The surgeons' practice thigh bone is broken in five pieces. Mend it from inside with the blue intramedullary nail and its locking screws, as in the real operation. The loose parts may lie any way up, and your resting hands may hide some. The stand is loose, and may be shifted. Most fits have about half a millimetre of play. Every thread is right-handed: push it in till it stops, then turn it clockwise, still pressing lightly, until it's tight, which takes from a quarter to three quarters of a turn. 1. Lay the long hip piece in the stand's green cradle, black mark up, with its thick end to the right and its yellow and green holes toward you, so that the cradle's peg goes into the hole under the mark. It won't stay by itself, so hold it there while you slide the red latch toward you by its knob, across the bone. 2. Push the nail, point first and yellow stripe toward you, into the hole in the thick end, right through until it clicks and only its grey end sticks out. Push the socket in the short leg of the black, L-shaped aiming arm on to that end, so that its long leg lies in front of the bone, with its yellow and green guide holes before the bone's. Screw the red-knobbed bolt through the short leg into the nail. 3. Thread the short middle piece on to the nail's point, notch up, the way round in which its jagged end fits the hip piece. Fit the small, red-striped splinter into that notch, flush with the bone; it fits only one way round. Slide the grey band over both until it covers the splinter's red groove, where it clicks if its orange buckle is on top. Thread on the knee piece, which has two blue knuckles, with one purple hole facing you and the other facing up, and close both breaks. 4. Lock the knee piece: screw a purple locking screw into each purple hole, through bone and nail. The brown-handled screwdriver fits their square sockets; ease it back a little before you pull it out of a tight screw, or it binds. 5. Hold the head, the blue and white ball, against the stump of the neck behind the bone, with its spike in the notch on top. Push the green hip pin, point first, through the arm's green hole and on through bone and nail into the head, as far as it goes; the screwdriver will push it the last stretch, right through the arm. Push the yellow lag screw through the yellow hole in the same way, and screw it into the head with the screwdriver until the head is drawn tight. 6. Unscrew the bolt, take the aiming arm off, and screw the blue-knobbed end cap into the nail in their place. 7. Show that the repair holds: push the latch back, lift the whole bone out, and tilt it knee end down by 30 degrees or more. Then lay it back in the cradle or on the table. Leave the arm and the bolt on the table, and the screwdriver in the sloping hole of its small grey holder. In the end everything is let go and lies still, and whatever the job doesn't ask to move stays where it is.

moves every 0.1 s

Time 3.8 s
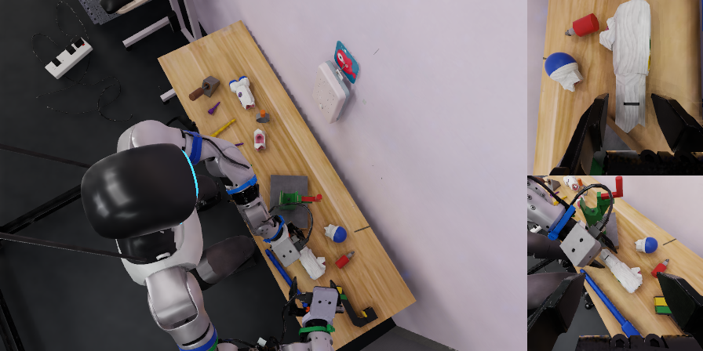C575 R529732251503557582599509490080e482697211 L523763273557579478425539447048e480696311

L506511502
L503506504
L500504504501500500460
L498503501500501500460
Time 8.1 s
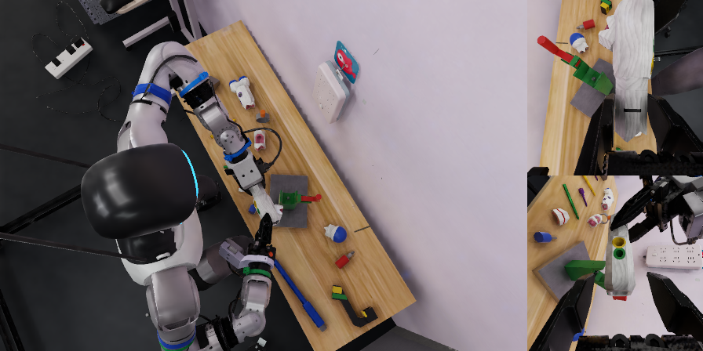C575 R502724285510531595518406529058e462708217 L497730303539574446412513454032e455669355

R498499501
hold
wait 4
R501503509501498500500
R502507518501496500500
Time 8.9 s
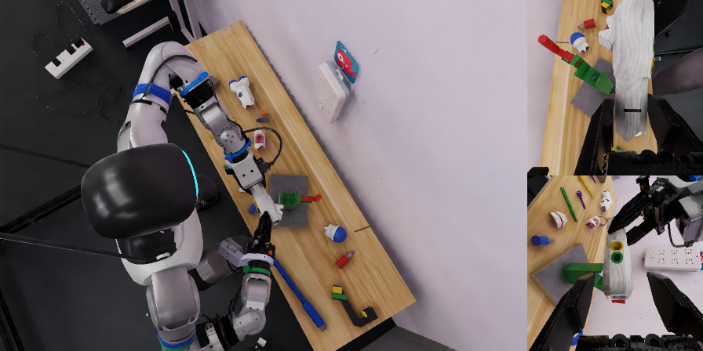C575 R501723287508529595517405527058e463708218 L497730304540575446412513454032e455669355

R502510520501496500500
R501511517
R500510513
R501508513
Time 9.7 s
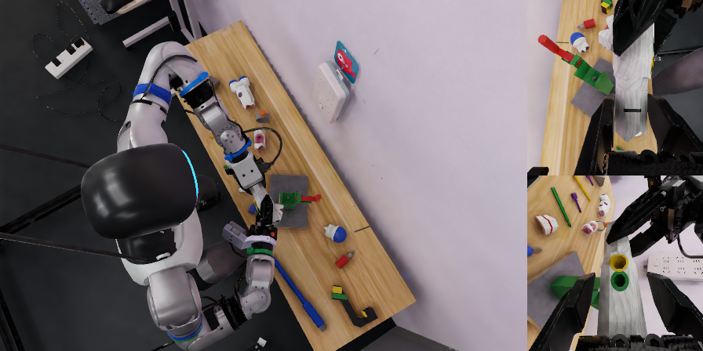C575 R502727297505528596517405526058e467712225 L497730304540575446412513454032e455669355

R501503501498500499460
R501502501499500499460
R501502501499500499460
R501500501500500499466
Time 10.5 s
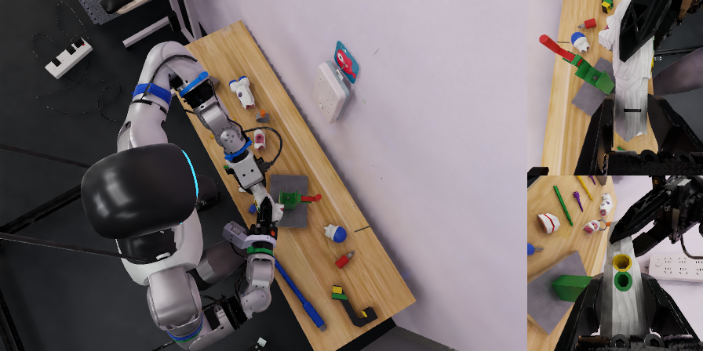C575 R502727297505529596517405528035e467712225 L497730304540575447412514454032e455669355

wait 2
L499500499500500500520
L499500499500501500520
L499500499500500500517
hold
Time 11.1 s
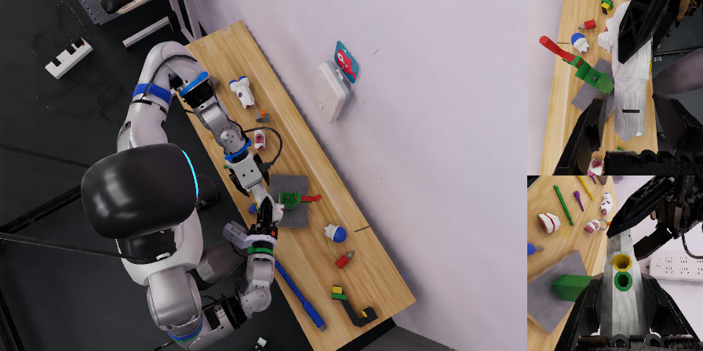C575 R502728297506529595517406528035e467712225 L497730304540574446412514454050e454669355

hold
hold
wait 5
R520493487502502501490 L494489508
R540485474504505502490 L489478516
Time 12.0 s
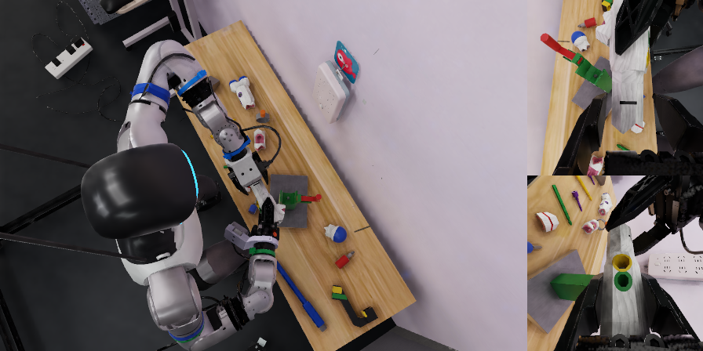C575 R505726295505528596517405527035e469711224 L496728306541575448413514453050e452667355

R557482466508513506490 L488470527499502500510
R563479467512519510490 L488469526497506501510
R547494479513528512490 L497482517491511498505
R531509488511535513490 L506494507485514495500
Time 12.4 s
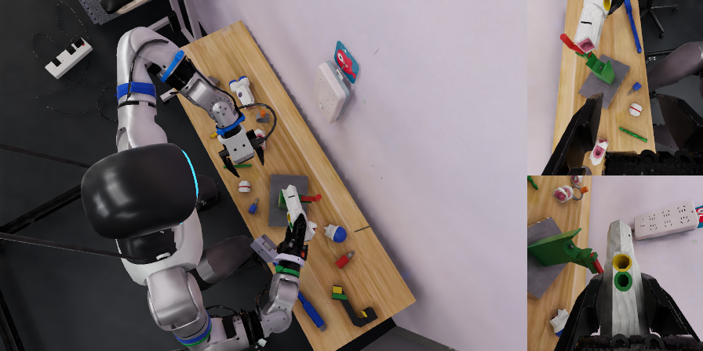C575 R522723287526517595534406508035e473709223 L493720313536571440410510459060e444660356

R501520506506530509490 L511518491484497496500
R482524517500520503490 L512535484487477499500
R483521515497509499490 L503545474492470503500
R491518509497503498490 L495548469496472506500
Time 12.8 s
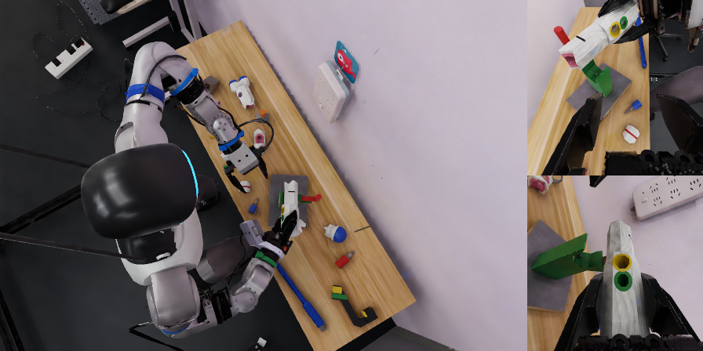C575 R518730290547515587540409494035e458714230 L495732305549561438420504440060e448671356

R498514502497500498490 L494531479499484504500
R498514501 L496514493500493503500e498515497
R498508501 L499503505502497501500e494503500
R498505501 L499501502
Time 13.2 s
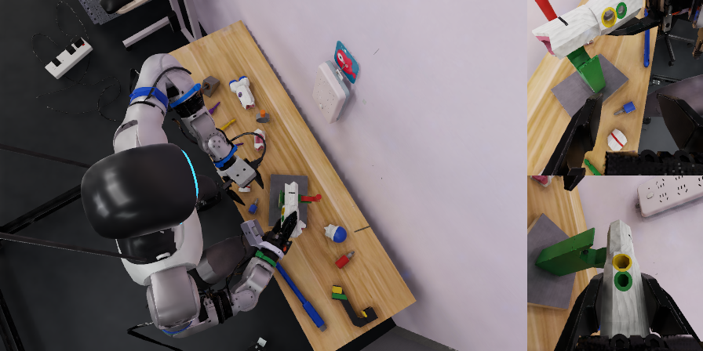C575 R518733290548516586540408495035e459714230 L494738302554563444427501431060e449679354

R498503501
R498503501
R498502501
R497502501
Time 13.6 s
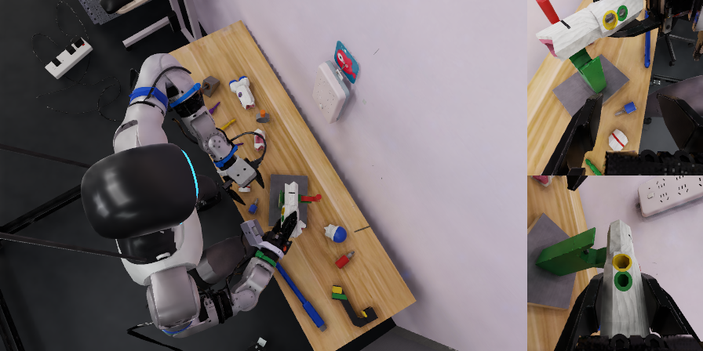C575 R518733290547516587540408495035e459714230 L494738302554563444427501431060e449678355

R498502501
hold
hold
hold
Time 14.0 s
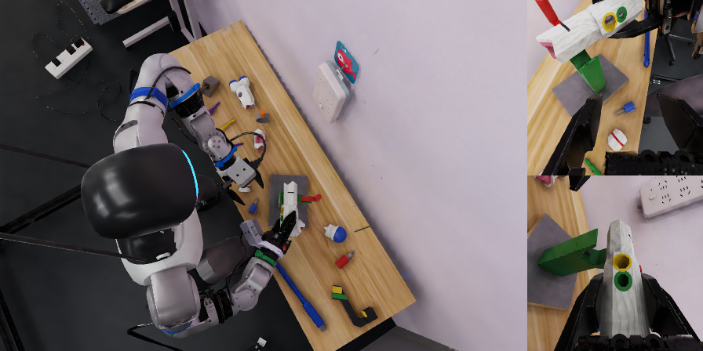C575 R518733291547517587539408497035e459714230 L494738302554563444427501431060e448678355

hold
R499502500
R499504500
R499506499
R499507499
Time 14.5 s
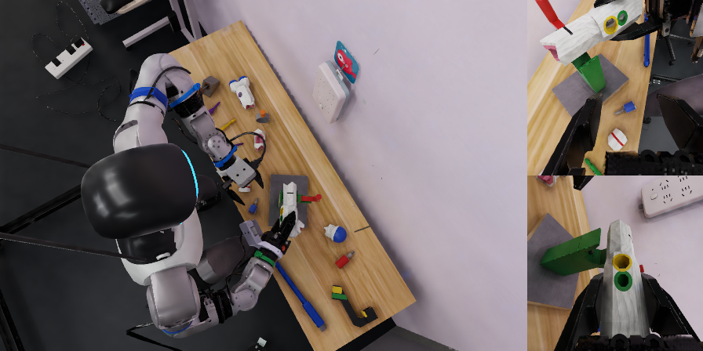C575 R518734290547517587539408496035e459714230 L494738302554563444427501431060e448678355

R499506500499501500490
R499506500
R500504500
R499503500
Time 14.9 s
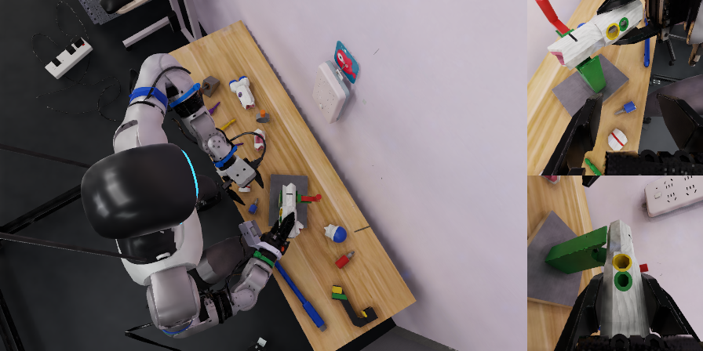C575 R517736290547518586539408498035e459714230 L494738302554563444427501431060e448678355

R500503500
R500505500
R500507500
R501507501
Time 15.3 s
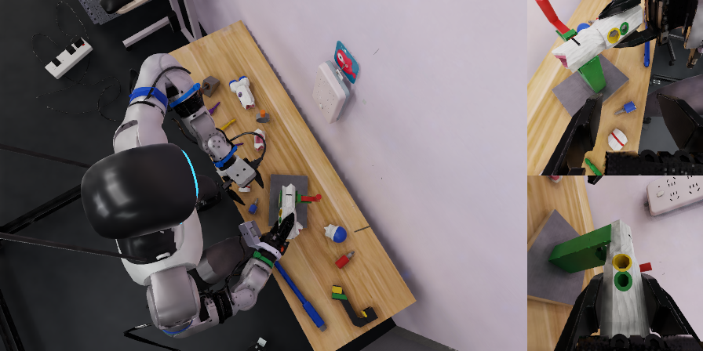C575 R517738290548518586539408497035e459714230 L494738302554563444427501431060e448678355

R500507501
R500508500
R499506500
R500503501
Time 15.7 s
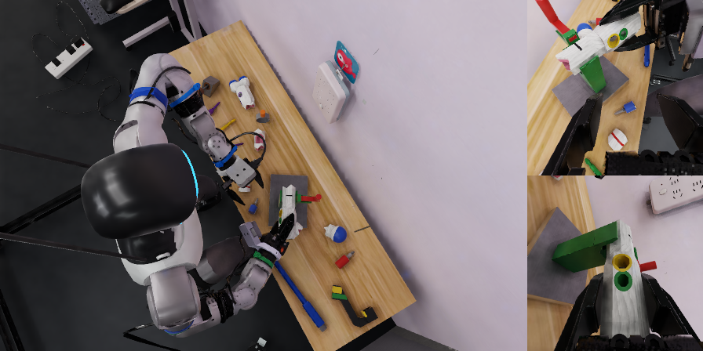C575 R517740290548517586539408497035e460714231 L494738302554563444427501431060e448678355

R500501501
hold
hold
R500503501498500501490
R500505501
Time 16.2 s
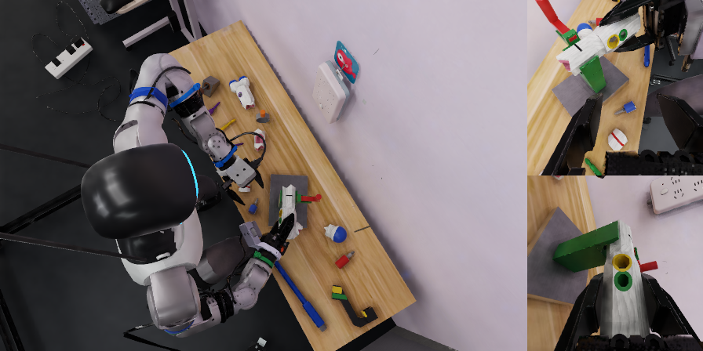C575 R517740290548518586539408497035e460714231 L494738302554563444427501431060e448678355

R500506501
R500507501
R499506500
R500505500
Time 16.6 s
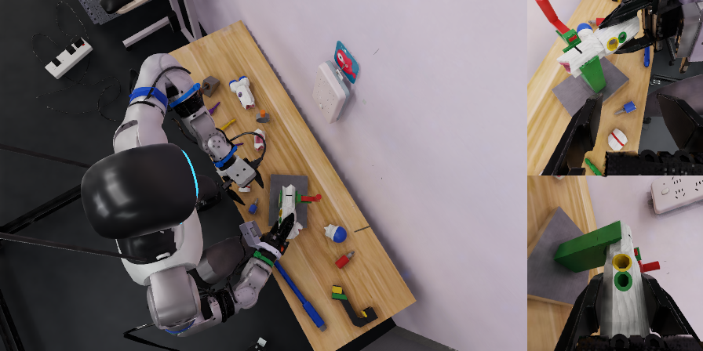C575 R517741291548517586539408497035e461714231 L494738302554563444427501431060e448678355

R500504500
R500504500
R500504500
R500503499
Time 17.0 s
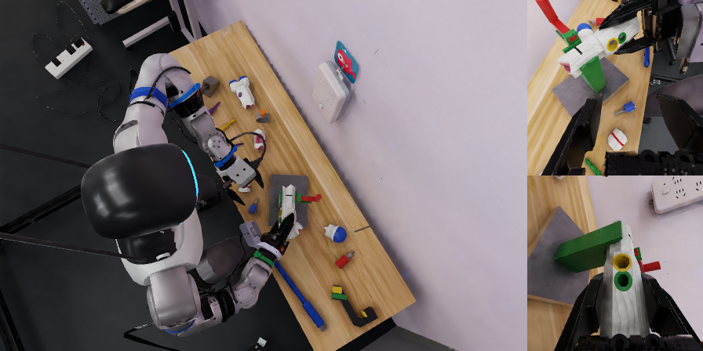C575 R517741291548518586539408497035e461714231 L494738302554563444427501431060e448678355

R500503499
R500503499
R500502499
R500502499
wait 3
R499499500
R499496500
R499494500
R499493500
R499493501
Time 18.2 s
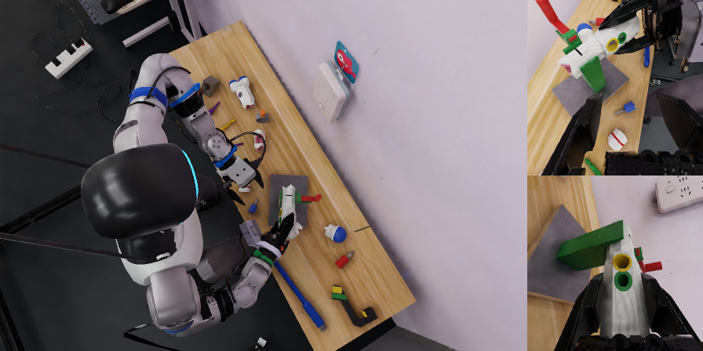C575 R517741291548521585540408500035e460714231 L494738302554563444427501431060e448678355

R499493501503499500490
R499493501504499500490
R499494501504499500490
R499494501504499499490
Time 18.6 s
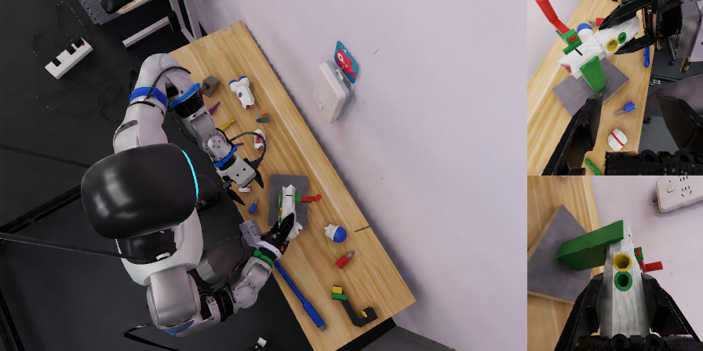C575 R517741291548521585540409500035e460714231 L494738302554563444427501431060e448678355

R499493501503499499490
R499493501503499499490
R499494501
R500494501503500499490
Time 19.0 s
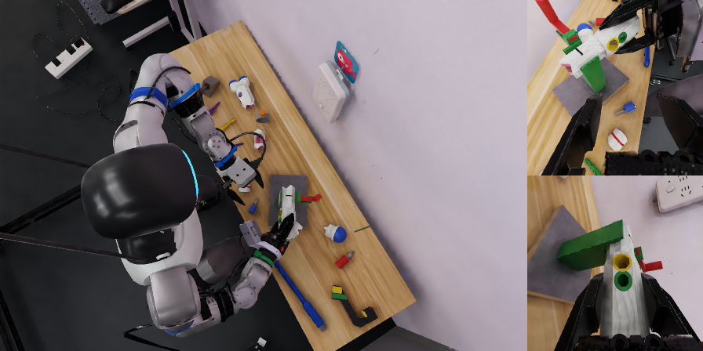C575 R517741290547521586541409500035e460714231 L494738302554563444427501431060e448678355

R500495501
R500496501
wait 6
R500502500
R500503500498500500490
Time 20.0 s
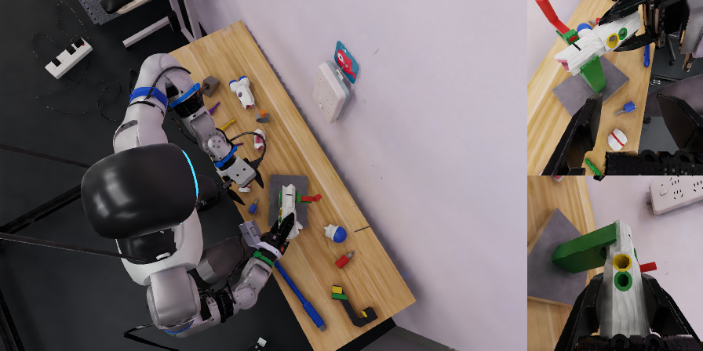C575 R517739291547518586540408497035e460714231 L494738302554563444427501431060e448678355

R500503500
R500502500
R500503500
R500505500
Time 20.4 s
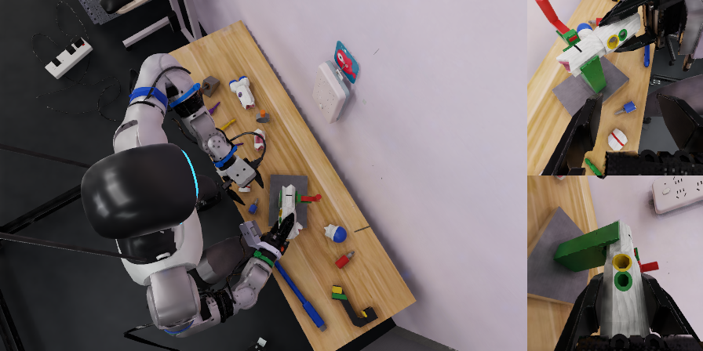C575 R517740290547519586540408499035e460714231 L494738302554563444427501431060e448678355

R500506500
R500507500
R500504500
R500502501
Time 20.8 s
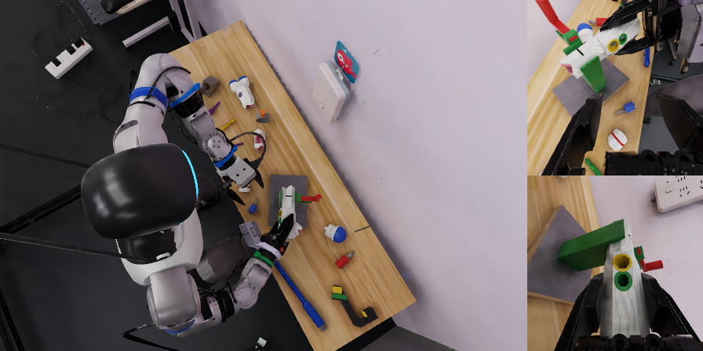C575 R517742290548519586540408498035e460714231 L494738302554563444427501431060e449678355

hold
hold
L508498499508513496474
L516495498517526493474
